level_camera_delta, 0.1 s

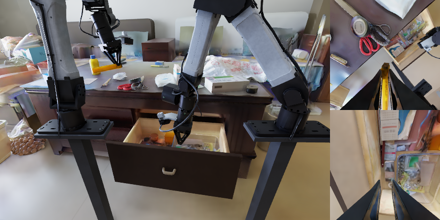R 50 415 544, -15 98 -9, 23 12 97, 26. L -216 139 747, 22 97 6, 63 -10 -77, 16. Camera 801, -1 45 89, 100 3 0

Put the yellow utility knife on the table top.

R475505503491500504496 L486508549502485506484
